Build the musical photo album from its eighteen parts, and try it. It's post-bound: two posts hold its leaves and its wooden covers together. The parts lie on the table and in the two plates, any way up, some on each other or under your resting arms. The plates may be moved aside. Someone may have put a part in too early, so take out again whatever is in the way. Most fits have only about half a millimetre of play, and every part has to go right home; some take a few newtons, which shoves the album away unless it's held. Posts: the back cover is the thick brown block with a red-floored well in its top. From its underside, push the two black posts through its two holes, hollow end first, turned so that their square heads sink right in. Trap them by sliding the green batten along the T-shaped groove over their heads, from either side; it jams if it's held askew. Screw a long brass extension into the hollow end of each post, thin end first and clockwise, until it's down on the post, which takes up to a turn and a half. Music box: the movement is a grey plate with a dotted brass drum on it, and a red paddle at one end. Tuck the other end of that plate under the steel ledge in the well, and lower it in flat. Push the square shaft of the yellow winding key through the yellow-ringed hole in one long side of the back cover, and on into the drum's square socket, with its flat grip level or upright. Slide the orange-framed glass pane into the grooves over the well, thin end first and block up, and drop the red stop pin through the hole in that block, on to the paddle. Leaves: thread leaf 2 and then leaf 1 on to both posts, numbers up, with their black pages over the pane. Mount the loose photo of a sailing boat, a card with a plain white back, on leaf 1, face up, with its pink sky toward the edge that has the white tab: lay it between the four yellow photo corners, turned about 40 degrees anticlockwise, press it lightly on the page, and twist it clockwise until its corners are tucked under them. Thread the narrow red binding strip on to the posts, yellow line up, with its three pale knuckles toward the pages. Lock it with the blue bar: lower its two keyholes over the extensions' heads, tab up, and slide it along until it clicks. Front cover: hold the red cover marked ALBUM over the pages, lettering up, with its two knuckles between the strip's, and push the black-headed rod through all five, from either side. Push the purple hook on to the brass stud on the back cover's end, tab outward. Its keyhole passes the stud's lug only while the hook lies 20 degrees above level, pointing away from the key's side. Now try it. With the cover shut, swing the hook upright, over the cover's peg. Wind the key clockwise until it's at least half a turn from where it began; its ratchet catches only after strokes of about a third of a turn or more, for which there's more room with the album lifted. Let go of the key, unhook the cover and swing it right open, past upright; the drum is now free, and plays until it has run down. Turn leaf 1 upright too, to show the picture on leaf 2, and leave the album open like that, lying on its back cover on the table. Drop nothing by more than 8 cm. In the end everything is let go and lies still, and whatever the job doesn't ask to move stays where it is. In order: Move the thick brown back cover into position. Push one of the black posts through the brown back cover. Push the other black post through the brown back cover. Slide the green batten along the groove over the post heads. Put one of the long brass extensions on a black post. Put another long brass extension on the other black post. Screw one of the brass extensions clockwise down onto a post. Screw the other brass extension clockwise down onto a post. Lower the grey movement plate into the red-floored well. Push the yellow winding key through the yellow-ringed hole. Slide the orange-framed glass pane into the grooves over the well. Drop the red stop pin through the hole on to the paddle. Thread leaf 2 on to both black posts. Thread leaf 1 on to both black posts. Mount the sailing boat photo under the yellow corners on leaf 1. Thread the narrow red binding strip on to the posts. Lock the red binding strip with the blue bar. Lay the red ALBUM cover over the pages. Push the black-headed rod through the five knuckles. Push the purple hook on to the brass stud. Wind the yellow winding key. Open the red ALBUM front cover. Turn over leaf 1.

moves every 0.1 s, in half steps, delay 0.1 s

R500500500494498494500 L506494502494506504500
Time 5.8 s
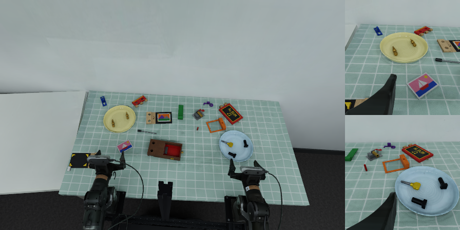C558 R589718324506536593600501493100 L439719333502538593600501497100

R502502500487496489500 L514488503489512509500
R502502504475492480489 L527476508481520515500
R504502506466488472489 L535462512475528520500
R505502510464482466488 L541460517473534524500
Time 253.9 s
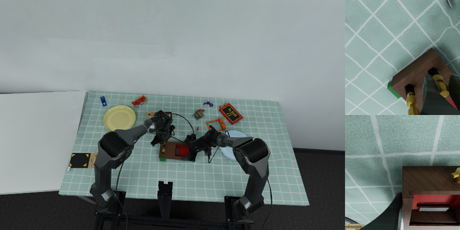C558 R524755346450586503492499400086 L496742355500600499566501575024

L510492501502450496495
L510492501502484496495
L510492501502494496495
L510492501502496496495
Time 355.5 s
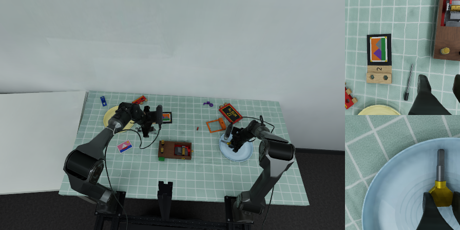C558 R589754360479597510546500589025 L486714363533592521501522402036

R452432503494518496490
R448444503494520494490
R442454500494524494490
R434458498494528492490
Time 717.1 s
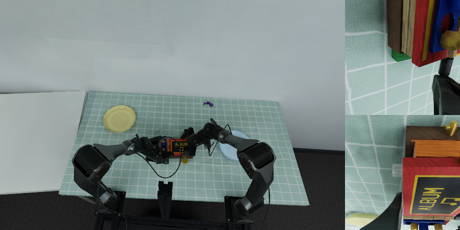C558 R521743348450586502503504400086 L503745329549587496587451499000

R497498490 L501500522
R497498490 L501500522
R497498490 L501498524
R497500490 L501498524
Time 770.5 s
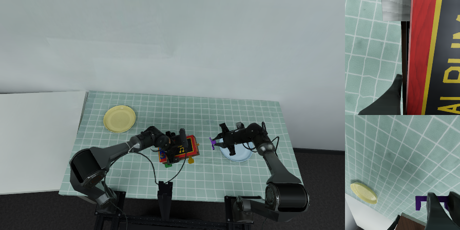C558 R558717344451585519532538413016 L514724336538592511513507401087

L507470516509498483490
L509474511507498486490
L509476511507498486490
L511478511505496488490
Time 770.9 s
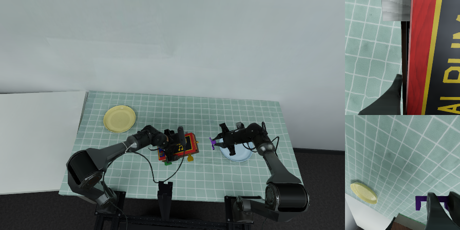C558 R558717344451585519532538413016 L513722338541590513513509401087

L511478511505496488490
L511480509505496490490
L511480509505498490490
L512480507505498490490
L510480507505498490490
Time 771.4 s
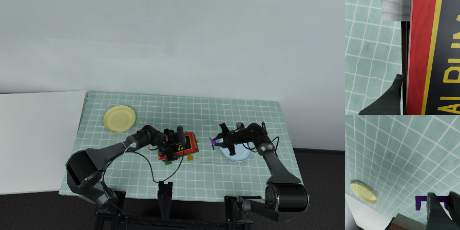C558 R558717344451585519532538413016 L513722338542590514513509401087

L510480507505496490490
L512480507505496490490
L512482507503496490490
L510482507503498490490
L510482507505498490490
L510482507505498490490
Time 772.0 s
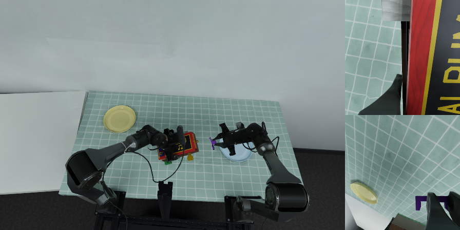C558 R558717344451585519532538413016 L513721338543589514513509401087

L510482507503496492490
L512482507503496492490
L512482507503496492490
R492492495 L512492497505496490490
R483484491 L513502487505496490490
R477478487 L513510477505496492490
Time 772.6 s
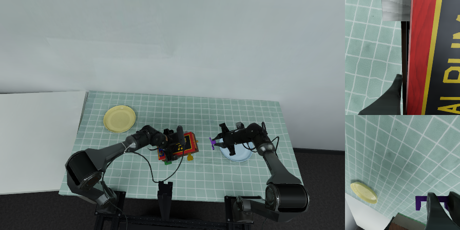C558 R557717344451585520532538413016 L513722338543589514514509401087

R477476487 L514514469505498492490
R477474489 L514510473505498492490
R477472489 L515506479507498490490
R477472489 L515500487507498490490
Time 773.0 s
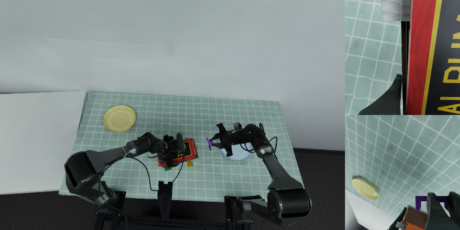C558 R553714342450585520531539413016 L513727332542590514514509401087

R477474487 L516494493507498490490
R485480491 L516488499507498490490
R487482491500498498490 L514486501505498490490
R489484491 L514486503505498490490
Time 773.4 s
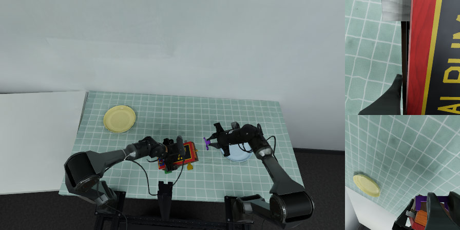C558 R549710341451584521530539413016 L513729330543589515514509401087

R489484491 L514486503505498492490
R494488494 L514486503505498492490
R494488494 L514486501505498492490
R494488494 L512486501505498492490
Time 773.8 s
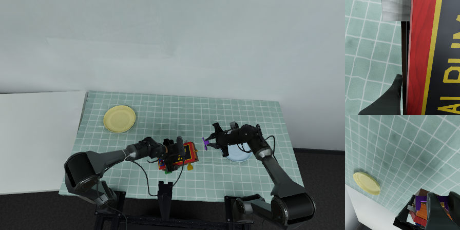C558 R548708340450584521531539413016 L513729330543589515515509401087

R494488494 L512488503505498492490
R496490494 L512486503505498492490
R498492496 L512484505507500492490
R498492496 L514484505507500490490
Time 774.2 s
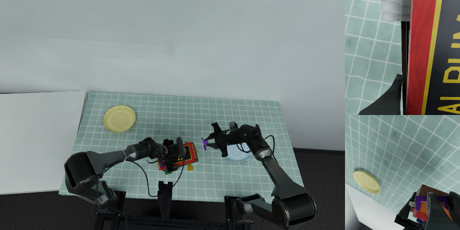C558 R546707339450584521531539413016 L513730329542589515515509402087

R500492496 L514484505505500490490
R500494498 L514484505505500492490
R502496498 L514484505505498492490
R502496498 L512484505505498492490
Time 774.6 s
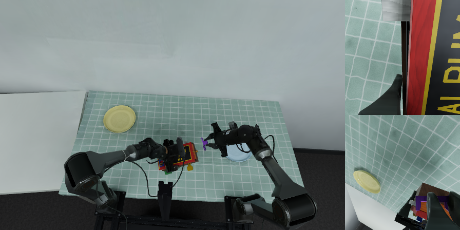C558 R546707339451584521531539413016 L513730329543589515515510402087

R502496498 L514484505505498492490
R502496498 L514484505505500492490
R502496498 L514484505505500490490
R502496500 L514484505505500490490
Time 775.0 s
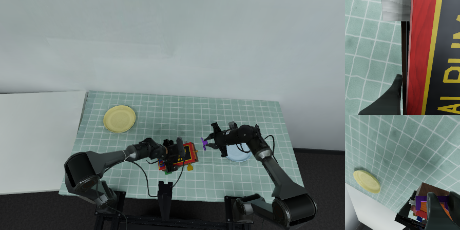C558 R546707339451584521531539413016 L513730329543589515515510402087

L514484505505500492490
L512482505505498492490
L512484505505498492490
L512484505505498492490
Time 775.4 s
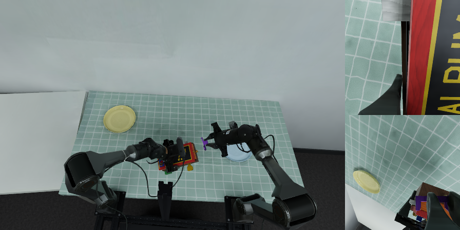C558 R546706339451585521531539413016 L513730329543589515515510402087

L514484505505500492490
L514482505505500490490
L514482505505500490490
L514482505505500492490
L514482505505498490490
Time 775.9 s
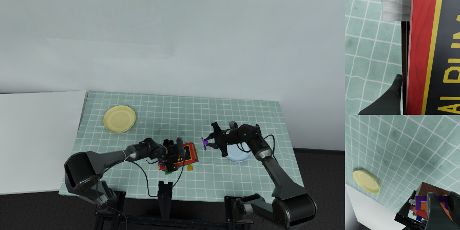C558 R546706339451585520532539414016 L513730329543589515514510402087

L514482505505498490490
L514482505505498492490
L514482505505500492490
L514482505505500490490
L512482505505500492490
L512482505505498492490
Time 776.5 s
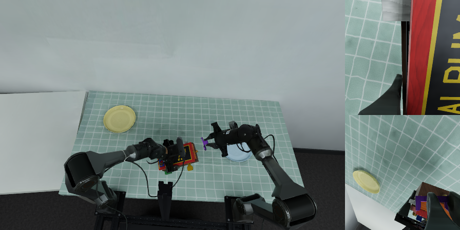C558 R546706339451585520532539414016 L513730329543589515515510402087

L512482505503498490490
L514482505503498490490
L512484505505500492490
L512484505505498492490
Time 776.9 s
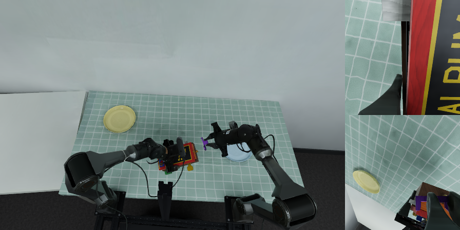C558 R546706339451585520532539414016 L513730329543589515515510402087

L512484505505498492490
L512484505505500492490
L512482505505500492490
L512484505505500492490
L512484505505500492490
L512484505505500492490
L512484505505500492490
L512484505505500492490
L512484505505500492490
L512484505503498492490
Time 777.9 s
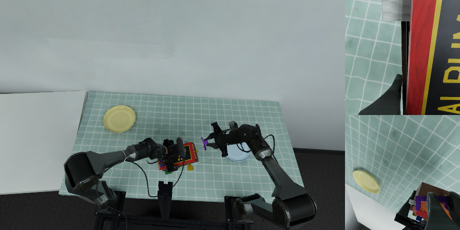C558 R546706339451585520532539414016 L513729330543589516515510402087

L510488503504500494490
L506494500
L506496500
L504496500
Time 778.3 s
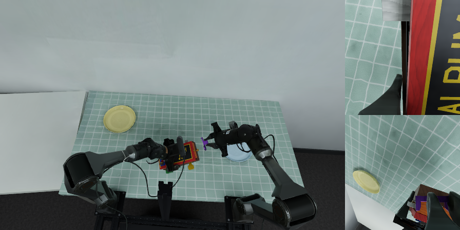C558 R546706339451585520532539414016 L514728330545588517515512402087

L504496500
L504496498
L504496498
L504496500
L504498500
L504498500
L504498500
L504498500
L504498500
hold
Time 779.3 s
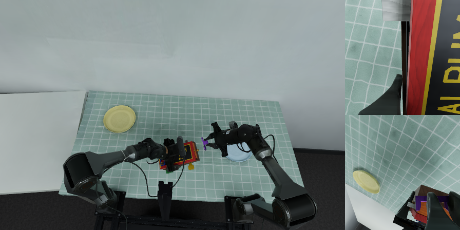C558 R546706339451585520532539414016 L514728330545587518515512402087

hold
hold
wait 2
R494504498
R486510499500498500490
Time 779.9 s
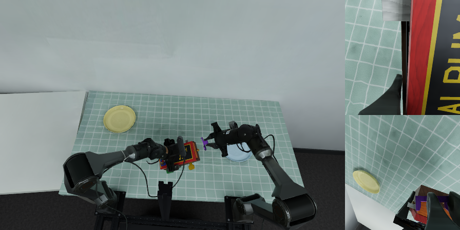C558 R546706339451585520532539414016 L515728330546587518515512402087

R488510499
R490512501
R490514503500500502490
R490514503
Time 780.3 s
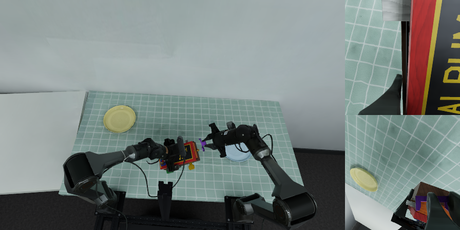C558 R544707338451585519534538414016 L515728330546587518515512402087

R490514503
R486514503498500502490
R488512503
R490510503
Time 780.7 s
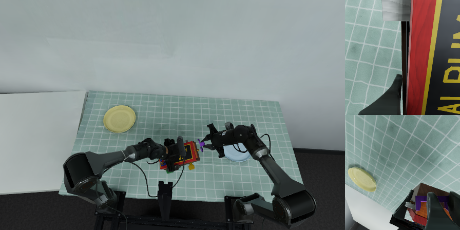C558 R543708338451585518535538414016 L515728330546587518515512402087

R492508502
R492506502
R494506502
R494506500
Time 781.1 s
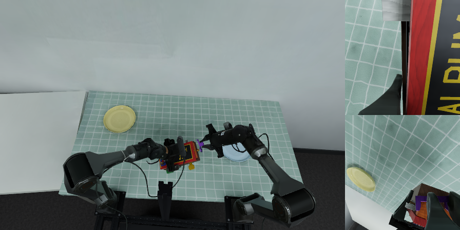C558 R542709338451585517535538414016 L515728330546587518515512402087

R496506500
R496506502
R498504502
R498504502
R498504502
R498504502
R498504502
R498504502
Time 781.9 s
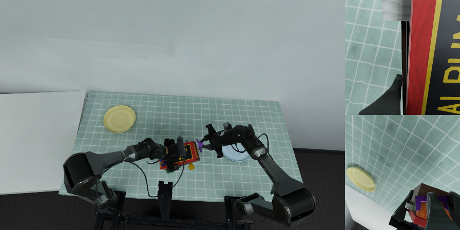C558 R541709338451585517535538414016 L515728330546587518515512402087

hold
hold
hold
R500500500
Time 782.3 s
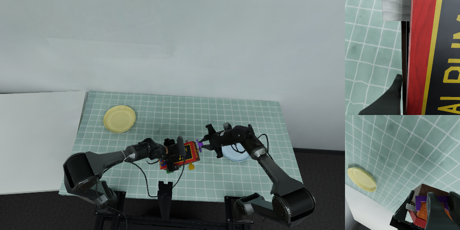C558 R541710338450585518534538414016 L515728330546587518515512402087

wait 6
R498500500
R496502500
R496504500
R494504500
R494504498
R494504498
R494504498
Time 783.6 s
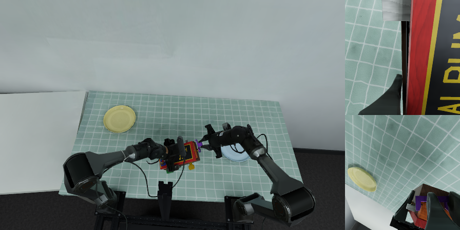C558 R540710338450585518534538414016 L515728330546587518515512402087

R494506498
R492504499
R492504499
R492504499
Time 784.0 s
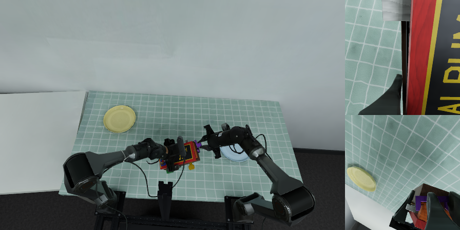C558 R539711338450585518534538414016 L515728330546587518515512402087

R492504499
R492504499
R492504499
R494502500
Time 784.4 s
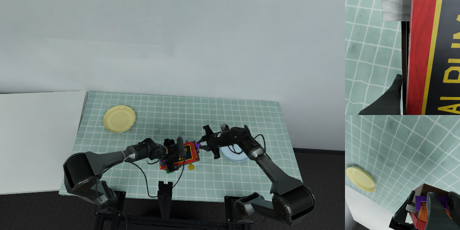C558 R538712338450585518534538414016 L515728330546587517515512402087

R494500500
R496500500
hold
hold
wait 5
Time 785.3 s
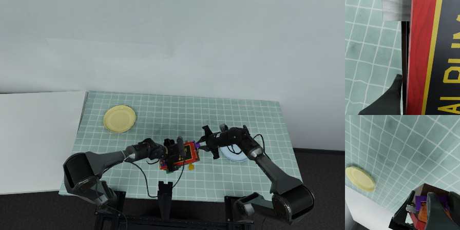C558 R538712338450585517534538414016 L515728330546587517515512402087

R500496500510498503490
R500496500516496505490
R500494500527492508490
R502492500531490508490
R500490500535488508490
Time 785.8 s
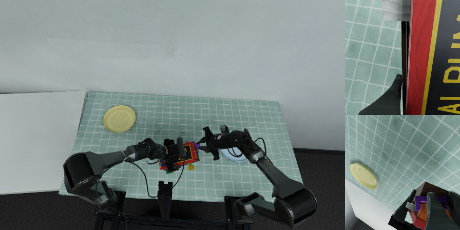C558 R538712338448582523535545418016 L514728330545588517515511402087

R500490498535486508490 L502496502
R500490498534484506490 L502496502
R500490498532484506490 L502496502
R500490498532484506490 L502496502
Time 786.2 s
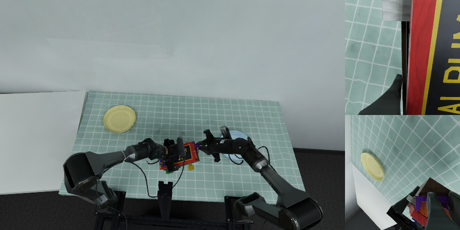C558 R537711337442575533539561431016 L514728330545588517515511402087

R500490498532484506490 L502496502
R500490498532482504490 L502496502
R500490498532482504490 L502496502
R500490496532482504490 L502496502
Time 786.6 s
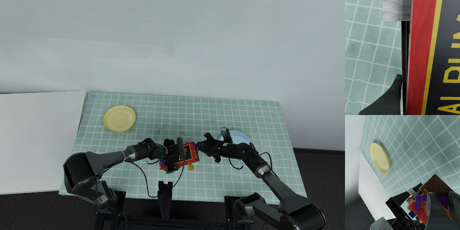C558 R537710337437567539543572446016 L514728330545588517515511402087

R500490494534482504490 L502496502
R500492494534482504490 L502496502
R500492494534482506490 L502496502
R500492494530482504490 L502496502
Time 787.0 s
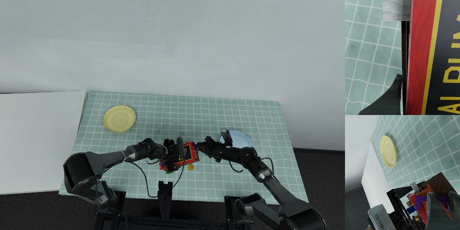C558 R537710337431558544545581464016 L514728330545588517515511402087

R500492494528484504490 L502496502
R500492496524488502490 L502496500
R500494494520490503490
R502494496514492501490
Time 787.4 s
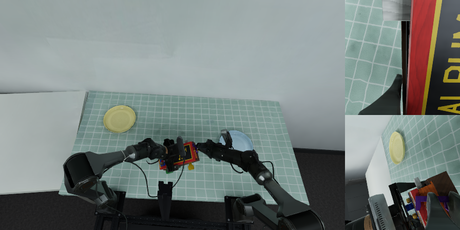C558 R536709336427551546546586478016 L514728330545588517515511402087

R502494496512492501490
R502496496508494501490
R500498496506496502490
R500498496504496502490
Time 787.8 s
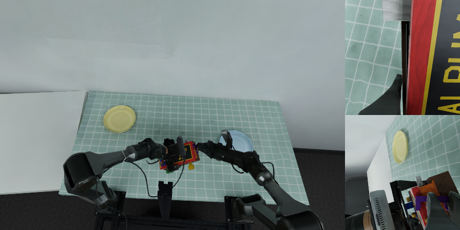C558 R536708336426548547546587484016 L514728330546587518515512402087

R500498496
R500498496
R500498496
R500500496
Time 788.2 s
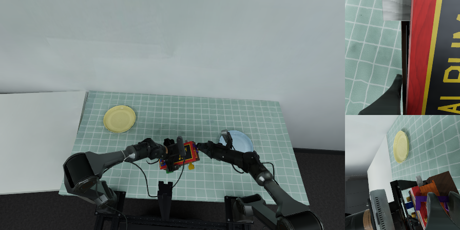C558 R536708336425547547546588485016 L514728330546587518515512402087

hold
hold
hold
hold
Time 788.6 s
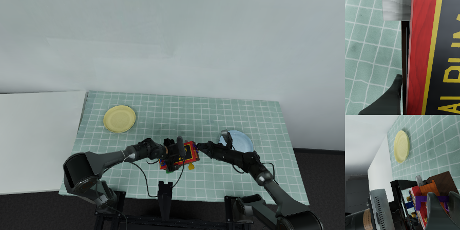C558 R536708336425547547546588486016 L514728330546587518515512402087

L500502500494502500490
R500500498 L500502500490504499490
L500502500488506499490
L500502502488508499490
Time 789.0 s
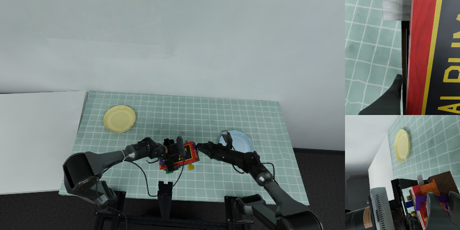C558 R536708336424546546546588486016 L514728330546588515514509401087

L502502502486508499490
L502502502486508499490
L502502502484508499490
L500504500484508499490
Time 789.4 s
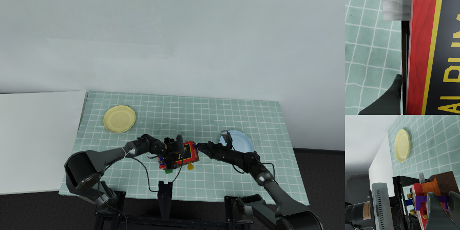C558 R536708336424546546545588486016 L514728330547588507510503401087

L500504498484508499490
L502504498482506499490
L500504496482506499490
L500504496480506499490
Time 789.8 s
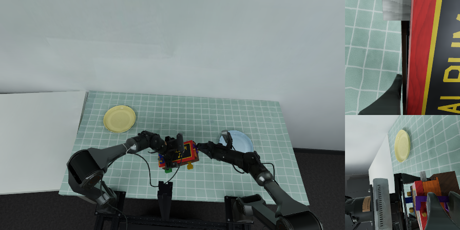C558 R536708336424546546545588486016 L514728330548588500505498400087

L500502494480506499490
L500502494478508499490
L500504492478506499490
L500504492476506498490
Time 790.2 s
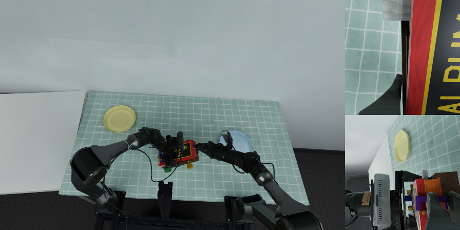C558 R537708336425546546546588486016 L514728330548588493501492400087

L499504490476506498490
L499502490476506498490
L499502488476504499490
L497502488478504499490
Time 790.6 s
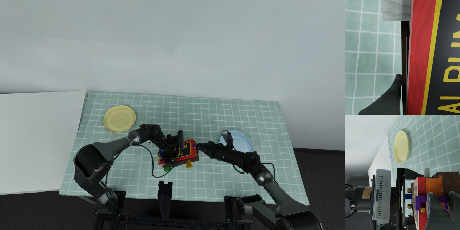C558 R537708336425547547546588486016 L515728331548587486497486401087

L497502488480502499490
L497502488480500499490
L497502486482500499490
L497502486482500499490
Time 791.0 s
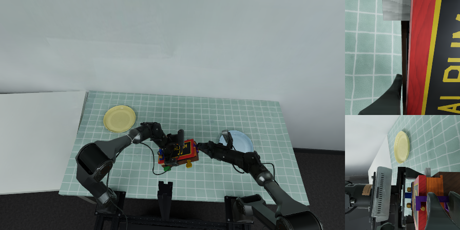C558 R537708336425547547546588486016 L515728331548586483495484402087

L499502486482498499490
L499504486484498499490
L497504486484498499490
L499502486484498499490
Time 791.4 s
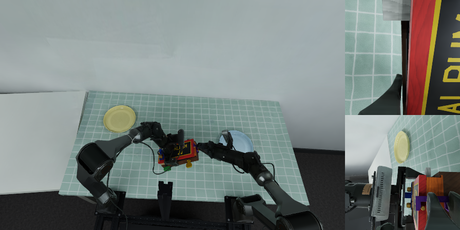C558 R537708336425547547546588486016 L515728331547586482494483402087

L499502486484498499490
L497504486484498499490
L499504486484498499490
L499502488484498499490
L499502486484498499490
L499502486484498499490
L499502486484498499490
L499502486484498499490
L499502486484498499490
L497502490486498499490
L498502492492498499490
L498502496
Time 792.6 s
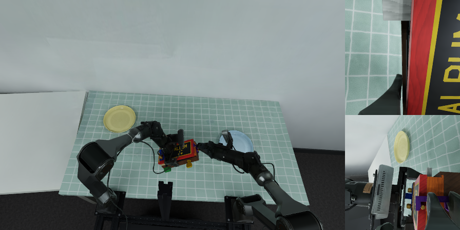C558 R537708336425547547546588486016 L515728330548585479495478402087

L498502498
L498502496
L498502496
L498502496
L498502496
L498502496
L498502496
L498502496
L498502496
L498502496
